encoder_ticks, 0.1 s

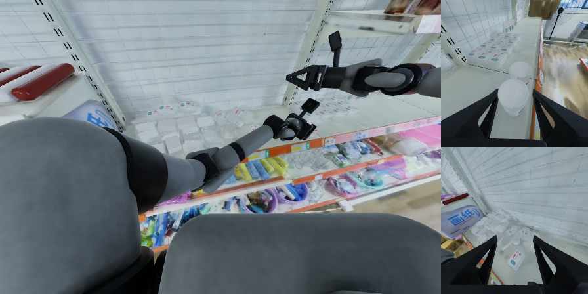R joints -75 76 -71 -101 92 1 -37, 560 -189 257, 59 78 -20, 75 -63 -23, 67. L joints -27 -15 -50 -77 18 32 -4, 545 -315 58, 46 -81 -37, -87 -49 0, 63. Torso joints 708. Base. Camera 64 62 434, 69 -1 -72, -1 -100 1
1200,2912,1236,900,3099,2064,1631,67,1741,1874,1478,1168,2253,2414,2004,63,708,0,0,2048

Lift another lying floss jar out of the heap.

1185,2844,1262,940,3094,2140,1660,68,1742,1917,1473,1084,2278,2448,2022,64,708,0,0,2047
